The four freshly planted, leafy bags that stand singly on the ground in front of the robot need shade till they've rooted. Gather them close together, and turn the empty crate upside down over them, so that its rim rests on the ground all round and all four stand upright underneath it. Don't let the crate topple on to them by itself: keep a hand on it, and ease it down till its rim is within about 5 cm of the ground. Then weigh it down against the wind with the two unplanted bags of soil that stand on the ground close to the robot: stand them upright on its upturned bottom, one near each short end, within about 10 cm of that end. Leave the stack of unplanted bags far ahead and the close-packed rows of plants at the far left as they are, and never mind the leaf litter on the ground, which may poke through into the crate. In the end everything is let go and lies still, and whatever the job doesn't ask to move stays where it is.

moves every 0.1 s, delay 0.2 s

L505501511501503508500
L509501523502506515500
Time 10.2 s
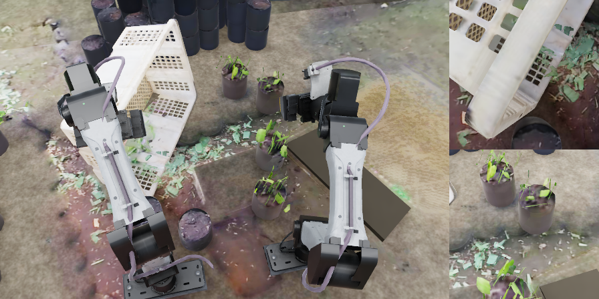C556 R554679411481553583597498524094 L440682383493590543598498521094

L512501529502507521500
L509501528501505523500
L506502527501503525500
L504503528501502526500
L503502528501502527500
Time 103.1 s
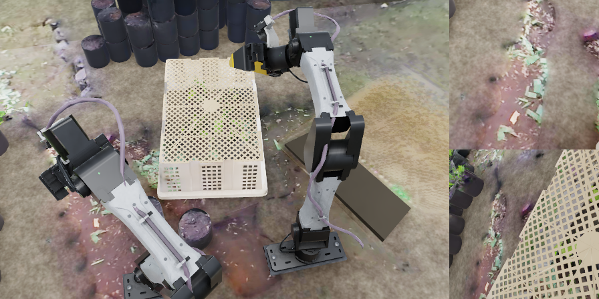C556 R510680436417550524554563556093 L426676357453573550571498570094

R484497463511486497500
R493498458511486497500
R499500457511486498500
R504498455512485498500
R508498453512484498500
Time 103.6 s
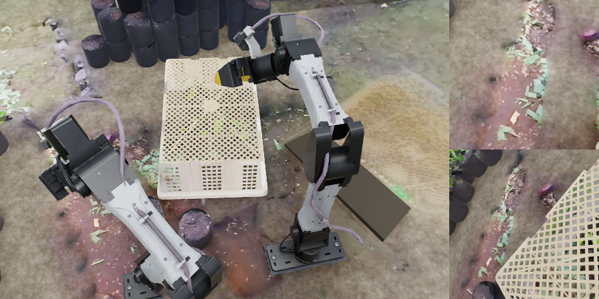C556 R503680422415550514544554571093 L426676357453573550571498570094

R510499456512484499500
R511499457514484499500
R512501455514483499500
R513502458514484499500
R511507460515484500500
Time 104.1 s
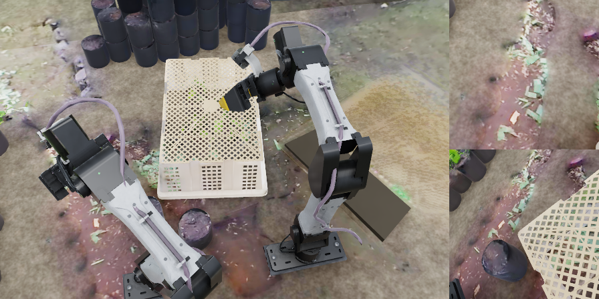C556 R506680404415553500529547583093 L426676357453573550571498570094

R509513461515484500500
R508516463513485500500
R503523465512484500500
R499529467512484499500
R498532470510485499500
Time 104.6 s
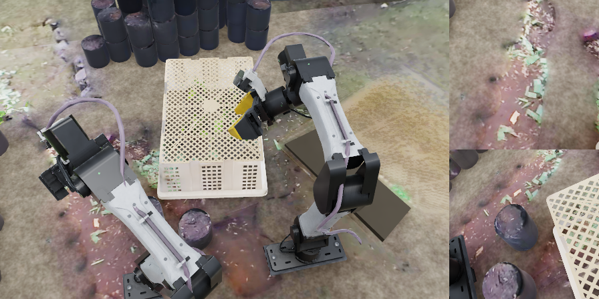C556 R509684389416554491512533594093 L426676357453573550571498570094

R495534472511484498500
R494538475511484497500
R495539477510485497500
R496541477510486496500
R496542476510486496500
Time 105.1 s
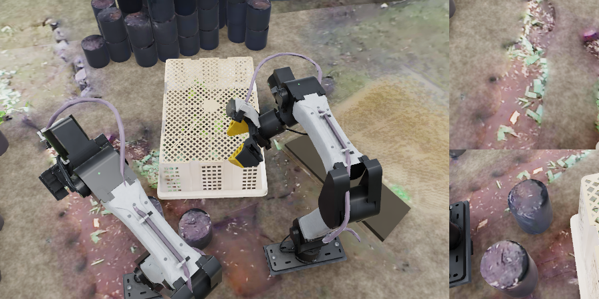C556 R506697379420556479491522597093 L426676357453573550571498570094

R496540476509486496500
R497541477509486495500
R497542478509487495500
R498540478508488495500
R501530483506492496500
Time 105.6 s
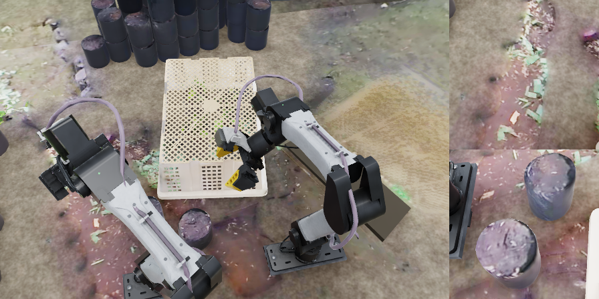C556 R502711371426561471471510595093 L426676357453573550571498570094

R502525486505493496500
R502523488505494497500
R502524487505494496500
R503522488504495496500
R504519490503496496500
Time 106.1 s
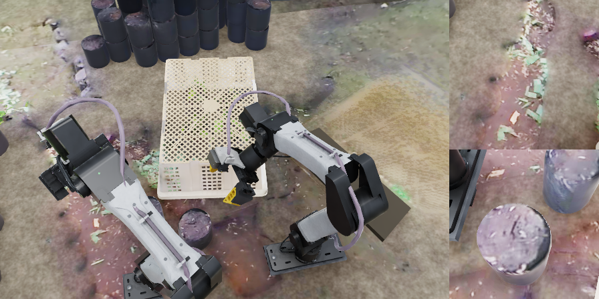C556 R500720366431564467460504592093 L426676357453573550571498570094

R504517492503497497500
R504517492502497497500
R504517491502497497500
R504517492502497497500
R505517492501498497500
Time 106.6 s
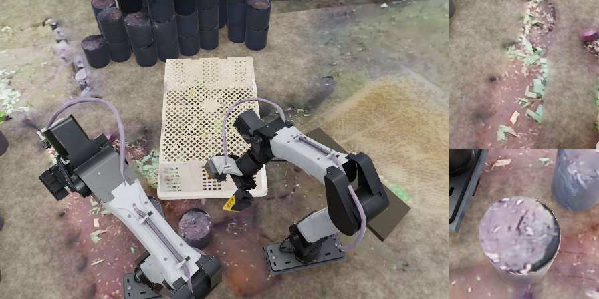C556 R499724364433566466455501589093 L426676357453573550571498570094

R505514494500499497500
R506512495500500497500
R505510496500500497500
R506511496500500497500
R506510496500500497500
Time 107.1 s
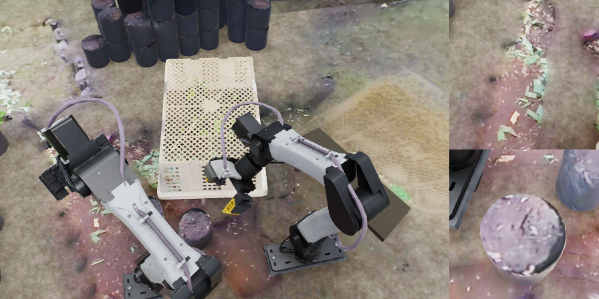C556 R499725363434567465453500588093 L426676357453573550571498570094

R505510496500500497500
R504508497
R503504498
R502501499
hold
hold
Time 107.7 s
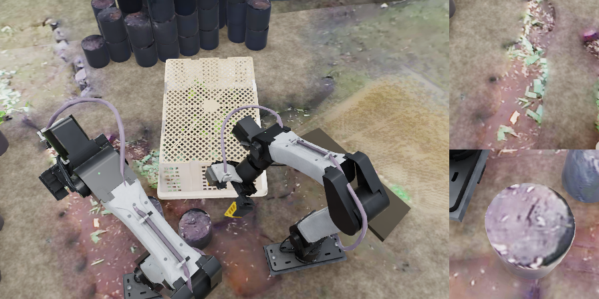C556 R501728362436569465453501588093 L426676357453573550571498570094

hold
hold
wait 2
R492512495
R483524491
R480532487497501498500
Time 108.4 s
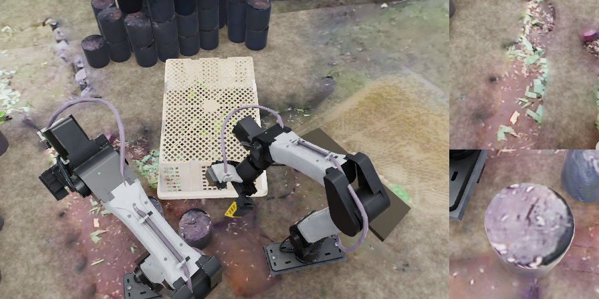C556 R500728363435568466452498588093 L426676357453573550571498570094

R481536486494504496500
R482540486493505494500
R484539487492505493500
R490530490492505493500
R493526493493505494500
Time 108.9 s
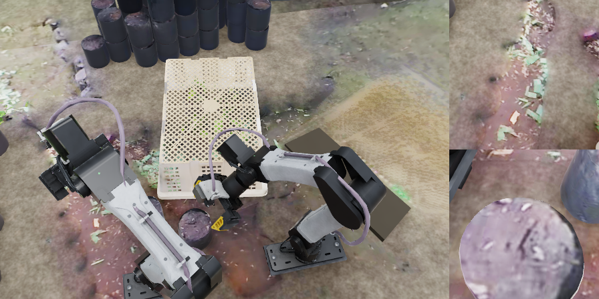C556 R490741357433567467450493586093 L426676357453573550571498570094

R492523495495504495500
R493523494496503495500
R494521495496503495500
R496518496496503496500
R496515497496503496500
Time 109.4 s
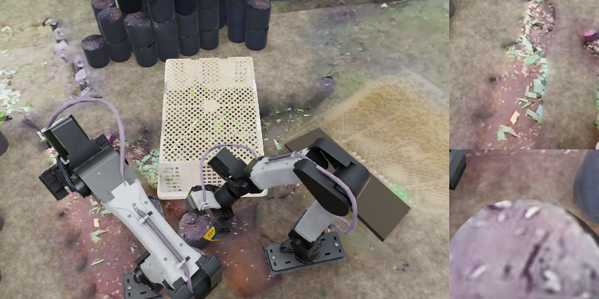C556 R486749355434567466451496587093 L426676357453573550571498570094

R497514497497503496500
R497513497497502496500
R498514497497502496500
R498514498497502497500
R499511498497502497500
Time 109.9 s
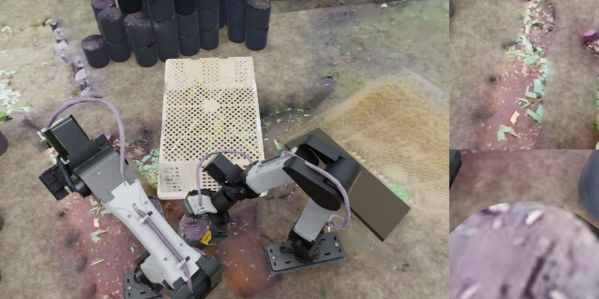C556 R484752354435568466452497588093 L426676357453573550571498570094

R500509498497502497500
R500507499498502497500
R501506500498502497500
R501506500498502497500
R501506500498502497500
